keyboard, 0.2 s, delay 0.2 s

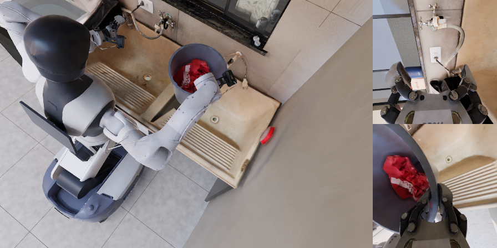R 218 823 584, 28 81 51, 50 33 -80, 8. L -258 875 1041, 78 8 63, -6 100 -5, 126. Camera 1353, 10 89 44, 99 -11 0

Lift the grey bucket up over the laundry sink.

R> a24 r3 w7 k1 q1 x8 L> d12 f2 s16 i7 e4 j1
